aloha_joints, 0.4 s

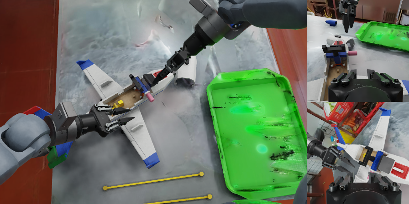R joints -114 -58 42 85 126 -25 -59, 471 -119 181, -10 77 -62, 50 -50 -71, 34. L joints -43 -40 101 -106 -71 -2 25, 424 -11 119, 8 -82 -56, -100 -9 -1, 25. Camera 113 41 900, 38 -16 -91, -38 -92 0
[-0.742, -0.699, 1.758, -1.847, -1.246, -0.039, 0.439, 0.24, -1.985, -1.017, 0.741, 1.484, 2.196, -0.429, -1.027, 0.33]

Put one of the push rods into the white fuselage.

[-0.821, -0.569, 1.868, -2.062, -1.051, 0.003, 0.468, 0.24, -1.918, -1.182, 0.789, 1.399, 1.886, -0.271, -1.107, 0.58]
